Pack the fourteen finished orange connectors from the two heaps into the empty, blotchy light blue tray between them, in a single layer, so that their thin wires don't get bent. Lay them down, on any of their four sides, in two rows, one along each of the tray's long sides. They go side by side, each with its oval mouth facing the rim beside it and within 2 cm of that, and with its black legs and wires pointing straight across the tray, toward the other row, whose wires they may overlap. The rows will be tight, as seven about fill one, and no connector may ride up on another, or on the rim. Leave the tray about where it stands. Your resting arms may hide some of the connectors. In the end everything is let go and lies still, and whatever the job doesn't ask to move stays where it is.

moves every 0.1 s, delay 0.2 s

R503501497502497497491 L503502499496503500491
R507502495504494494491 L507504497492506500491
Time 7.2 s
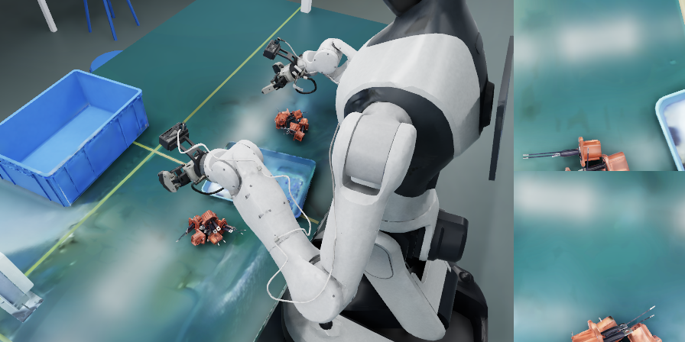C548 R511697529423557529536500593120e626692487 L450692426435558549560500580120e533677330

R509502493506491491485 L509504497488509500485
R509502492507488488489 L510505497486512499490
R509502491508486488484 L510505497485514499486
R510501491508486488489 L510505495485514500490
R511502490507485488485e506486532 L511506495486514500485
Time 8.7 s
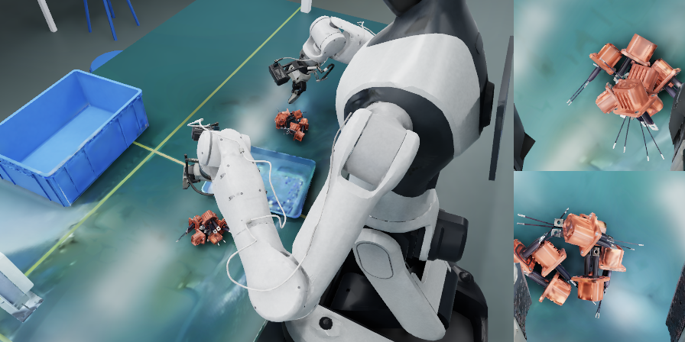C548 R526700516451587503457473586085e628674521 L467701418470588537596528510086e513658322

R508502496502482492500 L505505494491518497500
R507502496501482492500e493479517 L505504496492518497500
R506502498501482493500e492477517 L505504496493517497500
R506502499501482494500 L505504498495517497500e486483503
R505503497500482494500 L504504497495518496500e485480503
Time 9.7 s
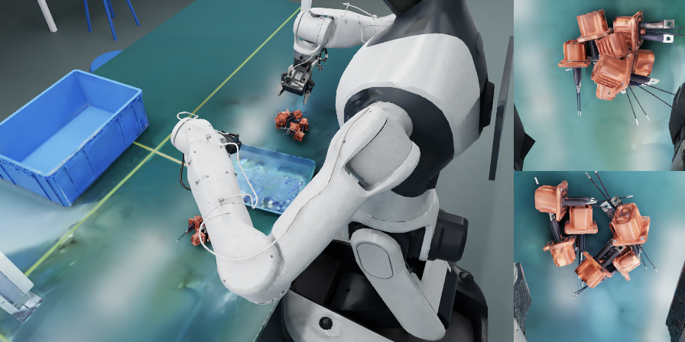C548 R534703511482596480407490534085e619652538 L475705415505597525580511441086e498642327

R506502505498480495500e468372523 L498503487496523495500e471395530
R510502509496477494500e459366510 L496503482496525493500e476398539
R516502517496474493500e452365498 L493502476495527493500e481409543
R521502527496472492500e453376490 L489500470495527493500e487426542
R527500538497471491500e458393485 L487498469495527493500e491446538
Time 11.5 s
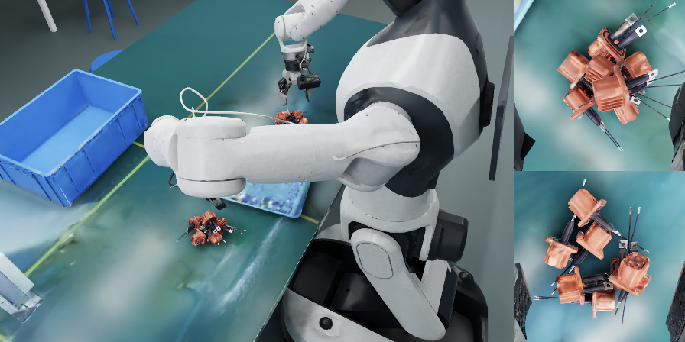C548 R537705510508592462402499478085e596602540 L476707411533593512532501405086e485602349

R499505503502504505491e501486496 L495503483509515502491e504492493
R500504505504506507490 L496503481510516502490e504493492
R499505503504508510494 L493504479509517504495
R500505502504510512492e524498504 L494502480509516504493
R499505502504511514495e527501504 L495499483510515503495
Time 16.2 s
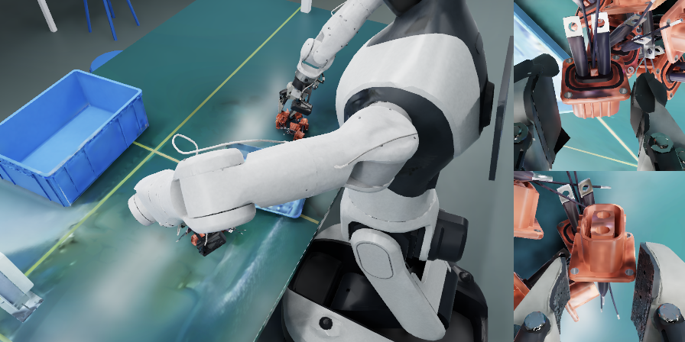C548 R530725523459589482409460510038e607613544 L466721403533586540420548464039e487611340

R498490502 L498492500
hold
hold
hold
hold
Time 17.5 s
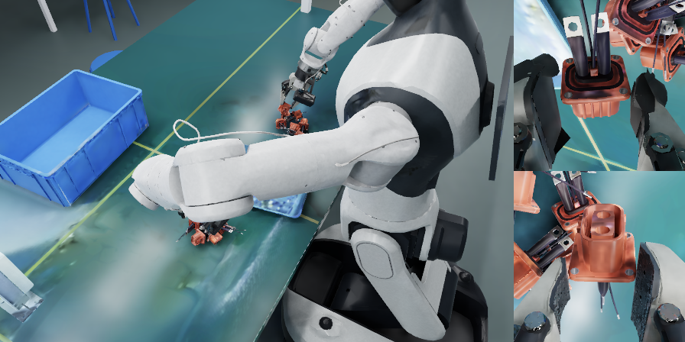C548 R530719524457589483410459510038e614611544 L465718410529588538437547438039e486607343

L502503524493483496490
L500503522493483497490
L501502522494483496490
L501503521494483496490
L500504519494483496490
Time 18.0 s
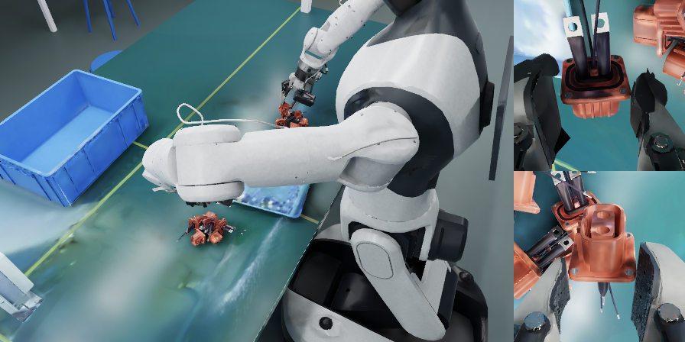C548 R530719524457589483410459510038e614611544 L467720422524591534468541415039e483608352

L500504518494482497490
L499504517494482497490
L501503517494483496490
L500504516494482497490e498512507
L499504514494482497490e498513504
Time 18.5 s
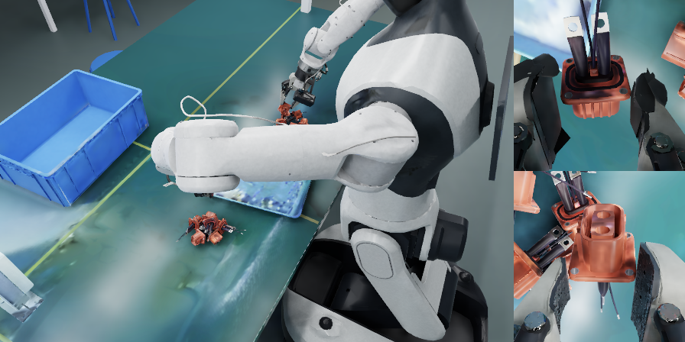C548 R530719524457589483410459510038e614611544 L468721429520593531497532405039e482611357

L501503514495482497490
L499503513495482497490
L501504513495482497490
L499504512495482498490
L500504511495482498490
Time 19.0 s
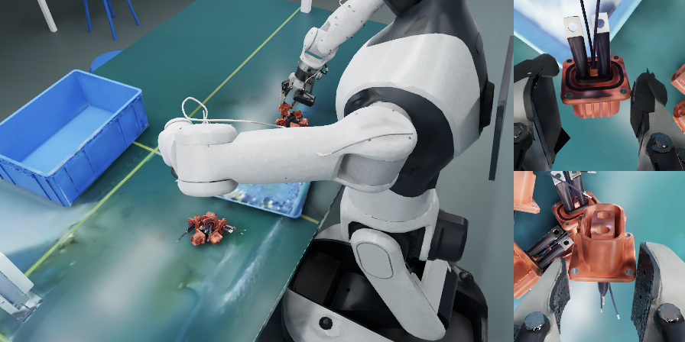C548 R530719524457589483410459510038e614611544 L468723435516595527531521407039e481615361

L500503510495481497490e499498514
L501503509496482497490e499496515
L497503507495482499490
L497504506495481499490
L499503507496482499490
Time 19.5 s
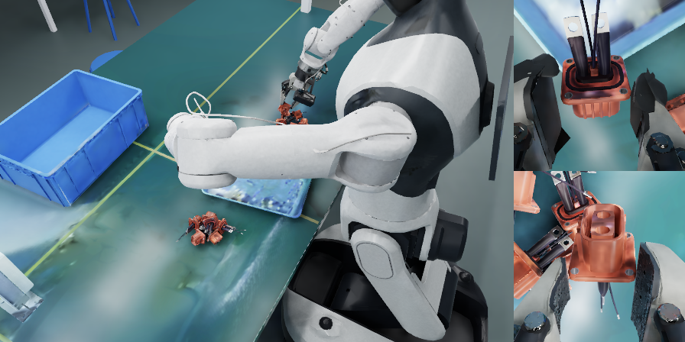C548 R530719524457589483410459510038e614611544 L469725440512596523562511423039e481617366

L500502507496482498490
L500502506496482498490
L499502506496481499490
L499502505497481499490
L499501505497482499490
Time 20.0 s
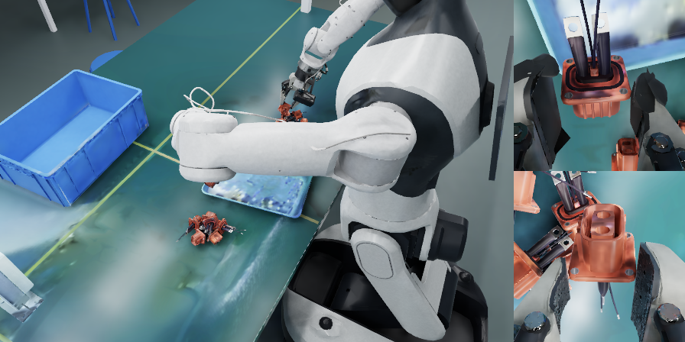C548 R530719524457589483410459510038e614611544 L470726443508598519586503448039e481617370

L500501503498490499490
L500500503
hold
hold
hold
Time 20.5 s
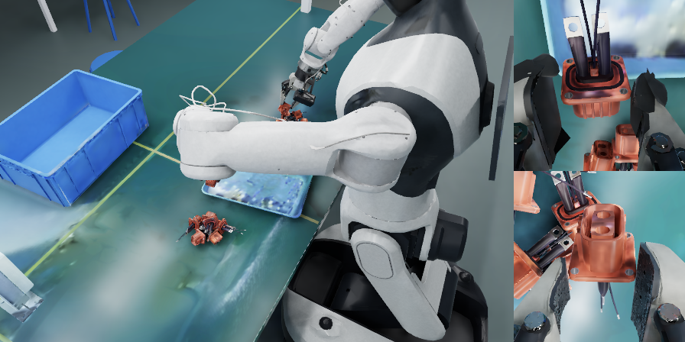C548 R530719524457589483410459510038e614611544 L470726444506598517594500466039e481619372

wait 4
L501511504
L501522508500502499490
L501526505
L500524501
L500518498
L500513498
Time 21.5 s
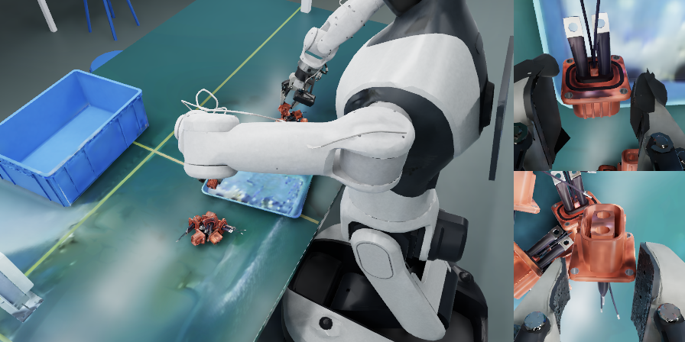C548 R530719524457589483410459510038e614611544 L470735447507598517593499464039e481623376

L498507498500500500514
L499504498500500500506
L499501498
hold
hold
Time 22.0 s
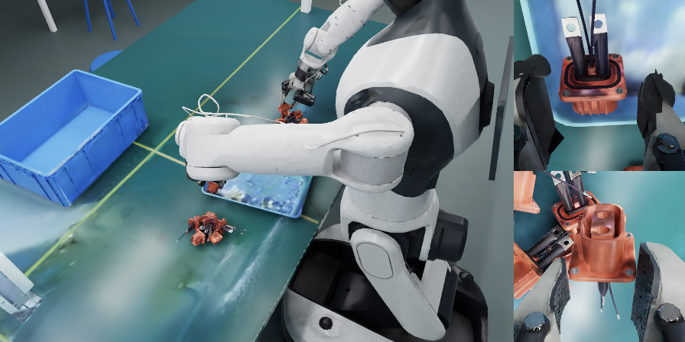C548 R530719524457589483410459510038e614611544 L470738447508598517594499465046e482626377

hold
hold
R500500500490521497490 L500495500
R500500500481541493490 L500489500
R500500499478548492490 L500479501
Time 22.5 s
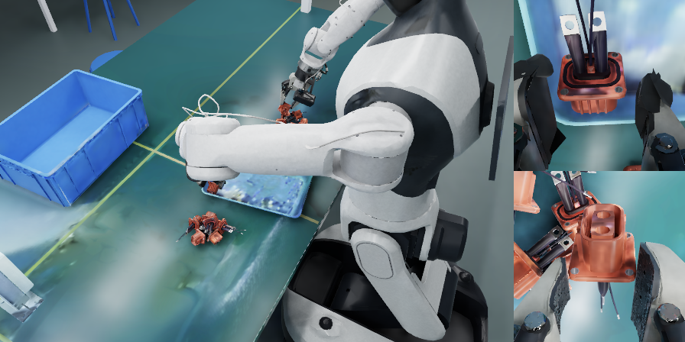C548 R530719524457589483410460517038e614612544 L470738447507598517593499464045e482625377

R500500499477548491490 L500473501
R501501499477547491490e512517501 L499467503e498487486
R500501501478548491490e512518501 L500466502e499488486
R493502495484533494490 L501478504503522504500
R486503490492516496490 L501491503504545509500
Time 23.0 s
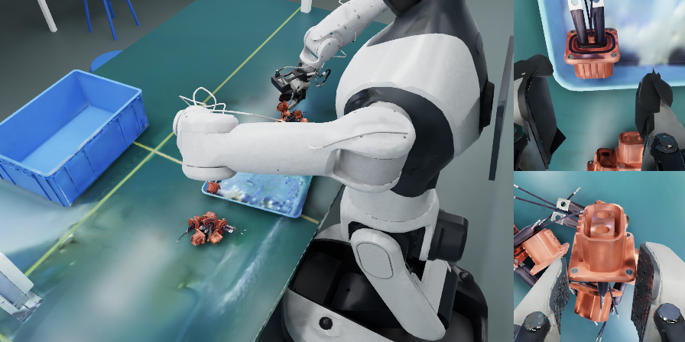C548 R530718523456589484456494590038e618617544 L470727446507598516593499465045e481620373

R479504486494513495490 L502499500504552510500
R475504483493516494490 L502500500504552509500
R475503482493516494490 L501499490501539505505
R476501482493516495490 L500498480498529502505
R477501484493517495490 L496496473497521501510
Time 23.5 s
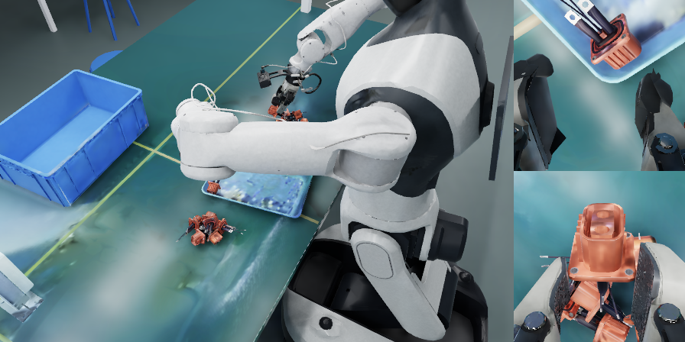C548 R519719516459590485496515599038e607620544 L469723445507598518538515408046e481616371

R477501484493517494490 L495495472498519500507e502475499
R479502485493517494490e478514496 L495495471498518500511e502474501
R480502485493517495490e481516496 L493495469497519501507
R482503486493518494490 L495495473498520500510
R482503487493517494490 L495496474498519500507
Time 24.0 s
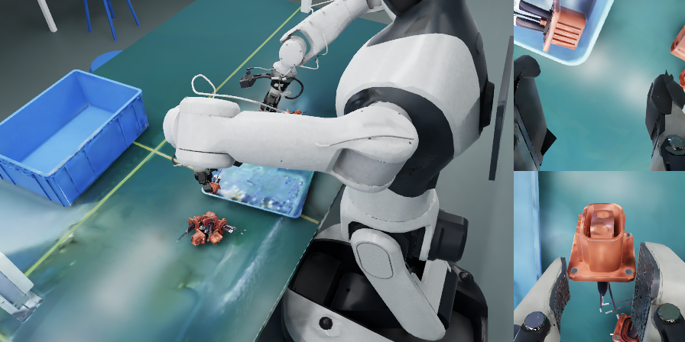C548 R509719510463592486525525593038e596623543 L467721433511599512505512401060e481609370

R483503488493517495490 L496496476499519499500
R485503489494518495490 L496496477499519498500
R486503489494518494490 L495496479499519499500
R486503488494518494490 L494497481499519499500
R487504490494518495490 L496497483499519498500
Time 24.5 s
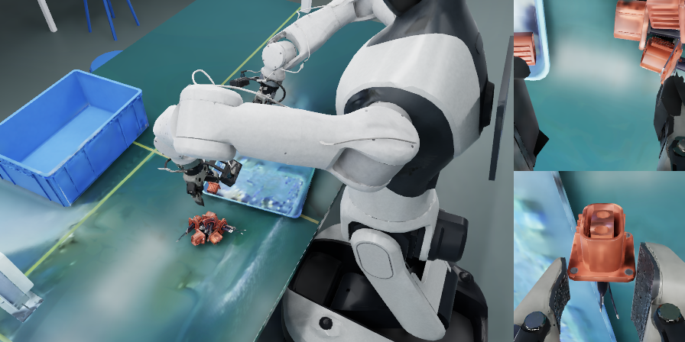C548 R500720504468594486559531574038e587630540 L464719420517598505466510407068e482603369

R488504490494518495490 L495497483500519498500
R489504491494518494490 L495497485500519498500
R489503490494518494490 L496497485500518498500
R490503491494518494490 L496497487500518497500
R491504491494518494490e488506492 L496498487501519496500
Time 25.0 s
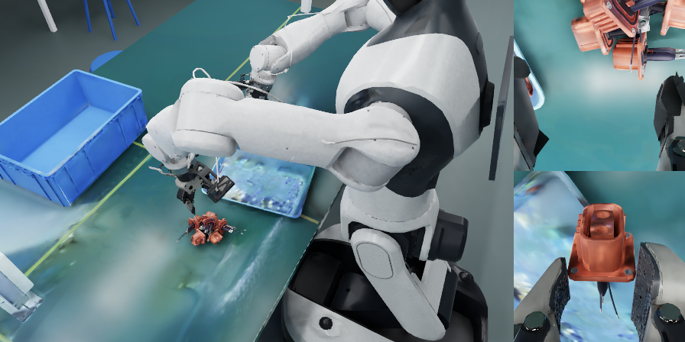C548 R494721501472595486581531550038e582636537 L463718413522598498438512422068e483601369

R492504492495518494490e487502492 L496498489501519497500
R492502495497518495490 L497499489501518496500
R492502495496518495490 L497499490501519496500
R494504493495518494490 L497499490501518496500
R497503495497511496490e489491496 L499499495500510497500
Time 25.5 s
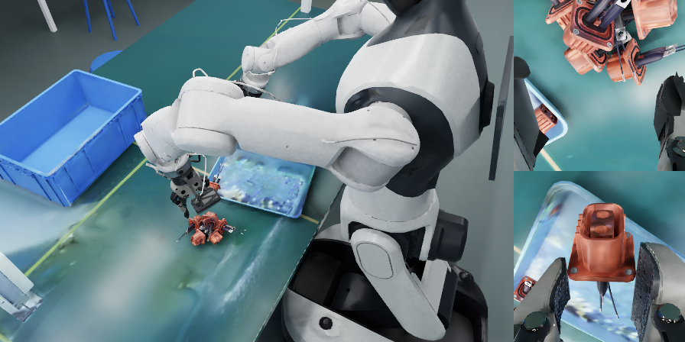C548 R489722498477596486596525514038e576640533 L461717407527596491414519452068e483602370

R496502495497510497490e489485497 L498500496501510497500
R496500499498514495490 L498500495502515496500
R496500500499511497490 L498500496501511497500
R496501498498511497490 L499499497501511497500
R496501497496516495490e490493494 L499499497502516495500
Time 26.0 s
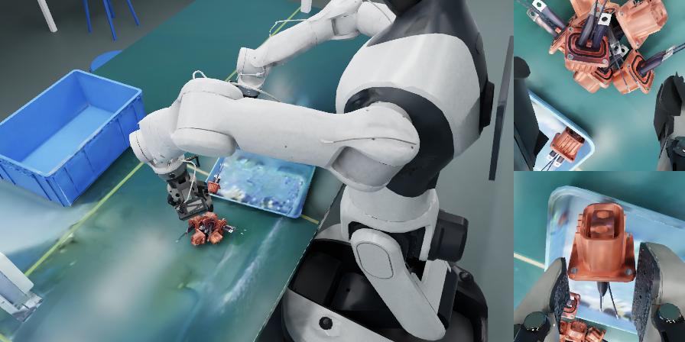C548 R488724497481597486598518492038e572639531 L461717404531594486408526471068e482603371

R496502495497515495490e489493494 L498499497503518494500
R495501499499512496490 L498500498503517494500e498511499
R497500499499507498490 L499500500501509497500e498509498
L500501502
L499500502
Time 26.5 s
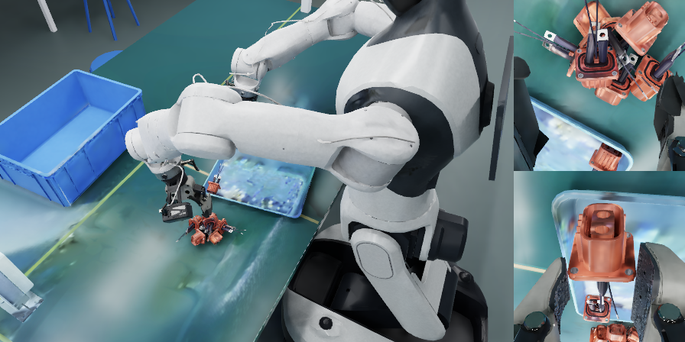C548 R486724496484598485594511469038e569638528 L461716402534592480406535498068e482606372

hold
hold
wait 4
R495503493 L503507509500500500494
R491506486499499501490 L506513518500499500494
R490510482 L510520521500498500490
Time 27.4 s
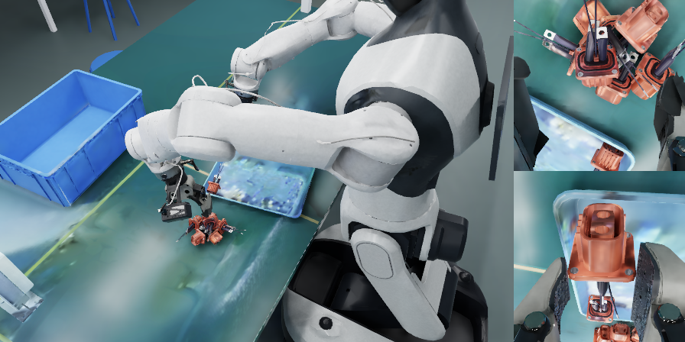C548 R485724496484598486594510468038e567638527 L460717403534592479406534498067e482608373

R490513484498499501490 L509523518500498500493
R493516490 L510524508500499500494
R498518496 L509523501
R501516500 L508519496
R501514500 L508516495
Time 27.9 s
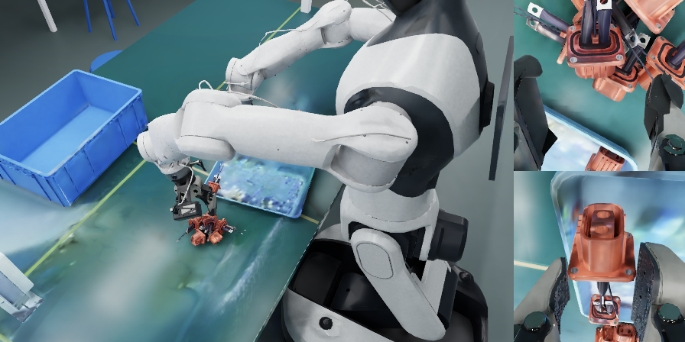C548 R481730489483597483594511469038e564642523 L464727410534592481406534496056e481614378

R500510500 L505512495
R500508500 L505509496
R500504500500500500514e497496499 L503505498499500500470
R501502501500500500506e498495500 L502502499499500500470
R500499502 L501501499499500500481
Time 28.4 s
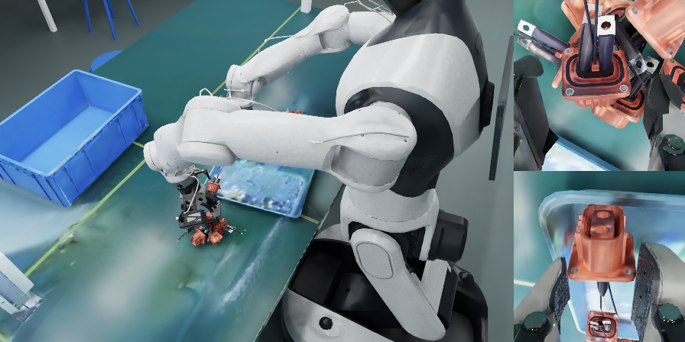C548 R481735489483597483594511469039e563644521 L467733408534592481406534495050e481617378

L501501499500500500487
L501501499500500500487
L501501499500500500487
hold
R500492500 L499494500
R500485500 L498487501
R499474501500500500509 L495476502
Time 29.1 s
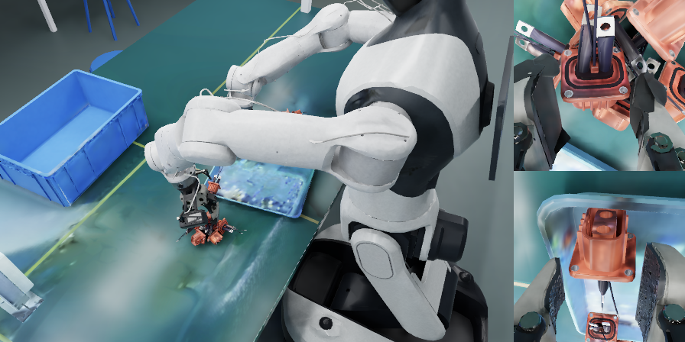C548 R482735489483597483594511469044e562642521 L467733408534592480406534495039e481617378

R499466501500500500509 L495469503
R498477501500500501507 L496479503
R498491501 L498492502
hold
hold
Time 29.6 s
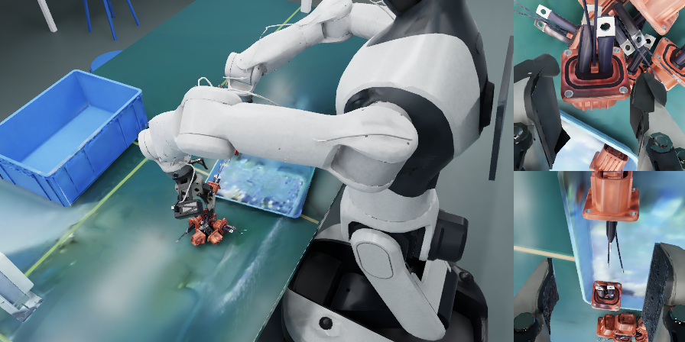C548 R481724489483597482594511468052e564637525 L465723409534592480406533495039e482611377

hold
R511499505501499500500 L501500500492479504490
R521498508501498500500 L501500501484458509490
R529497513502496500508 L499500499481452512490
R532496514503495501508 L498499498481452512490
R520497509502497501505 L500499498489473506490
R520497507503495500505 L499500499489473506490
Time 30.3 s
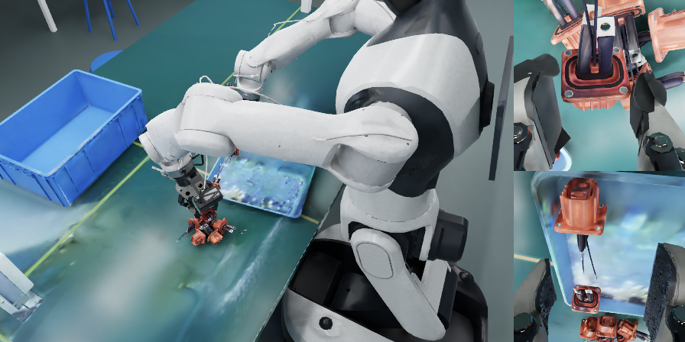C548 R490724492483597484595512473057e570636530 L465723409533592481423514437039e482610378

R525496510505492501500 L499500499484458510490
R530497512506490501506 L501501506488466511490
R529497511507488501500 L505502512495481509490
R526496509508485500500 L509501520498485508490
R524496509508484500500e510484506 L510501522498484508490
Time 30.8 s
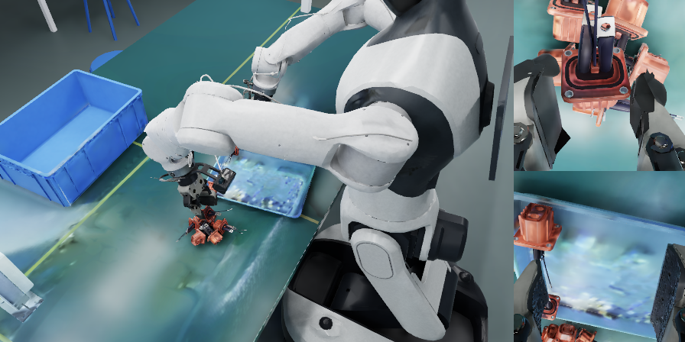C548 R503722497483598490598515486065e580633536 L466723409530593480471489405039e482610378

R522496508509483500500e507482505 L511500524498483508490
R522497510510483499500 L511500524499483508490
R520497508509483499500 L511500523499483507490
R519497507509482499500 L511500521499483507490e501497507
R517498506509482498500e497478499 L510501519500483507490e503489514
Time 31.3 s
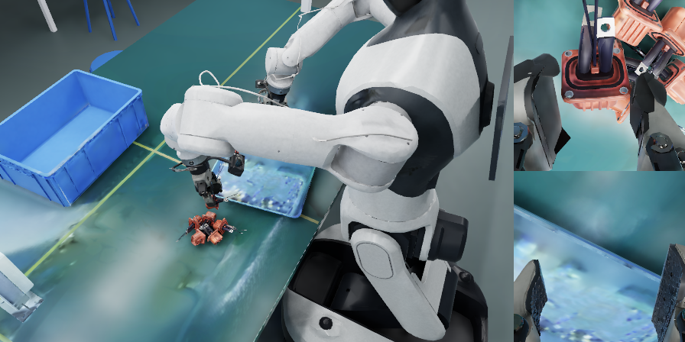C548 R514721501485599501597514518066e585626539 L471723420520597485504483401039e482610377

R516498505509483498500e493474497 L506500515498484509490
R514496508511482498500 L505501513499483508490
R515497506510482496500 L507501515500483507490
R514498504509483496500 L506501514500483507490e507483521
R512498504509483496500e487477491 L505501512500483507490e509481523
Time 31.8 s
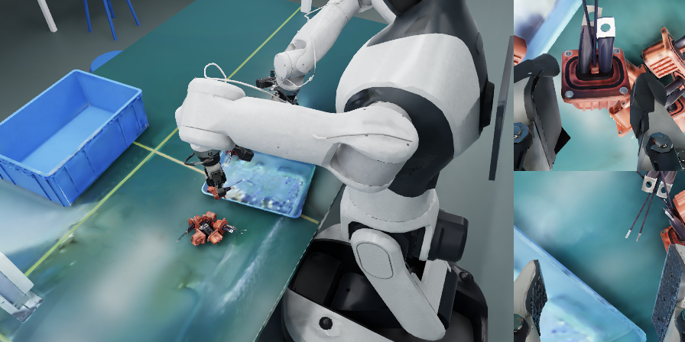C548 R523720504487598515585503552066e584618539 L476724430511599491542487410039e483608382

R512498504508484496500e484472489 L501501507499484508490
R510497506508485496500 L502501507500483508490
R509498506507488496500 L504502508501483507490
R509499504506490497500 L504502508502483506490
R505499502503494498500e487478487 L502501504501490503490
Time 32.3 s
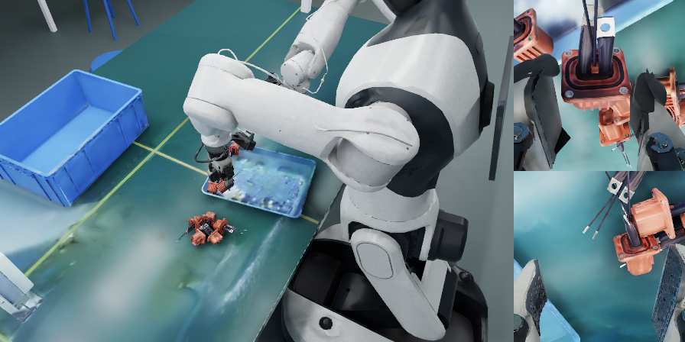C548 R528719505488596524570491571066e580610536 L479724436502600495568495427039e485603388

R506499502502495498500e486475484 L503500504501490503490
R505497506504495499500 L502501507502486505490
R505498504503496499500 L504501505502491503490
R504499502502497499500e490484487 L504501504502489503490e497505495
R504499502502497499500e488480483 L503501505503484504490e496507493
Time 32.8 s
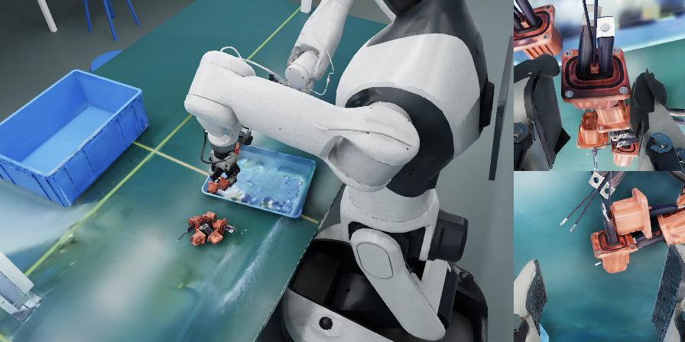C548 R532719506489595528561485578066e575602531 L480725439495600498584503445039e486603389

R505498504502498499500 L505502505504483504490
R505499503 L504502504504484504490
R503499501e495491492 L504501502502491502490
Re495491492 L503500501
R500499502
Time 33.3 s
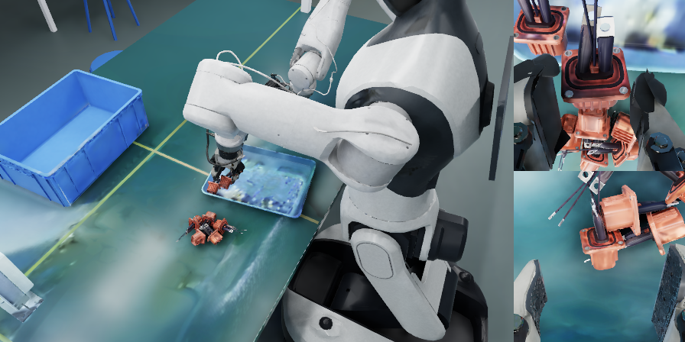C548 R534719507489595529559483579066e573598527 L481726442488599502594512469039e485605387

hold
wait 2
R508507495501501501495 L499506501
R516514491501503502495 L497513502
R521523489500503502490e486513495 L496516502501501500490
R519526492501503503493e483516492 L496517500
